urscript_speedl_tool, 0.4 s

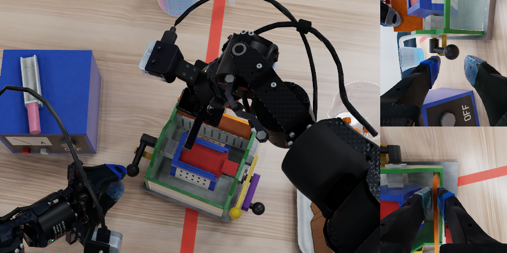R 0 803 312, -32 94 14, 36 -1 93, 4. L -100 842 214, 69 44 57, -17 87 -46, 28. Camera 913, 0 94 33, 100 0 0

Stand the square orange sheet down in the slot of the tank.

speedl(in_tool([-0.002, -0.001, 0.011, 0.00, 0.01, 0.00]), a=5) # right
rq_move(255) # right
speedl(in_tool([0.000, 0.000, 0.000, 0.00, 0.00, 0.00]), a=5) # left
rq_move(177) # left
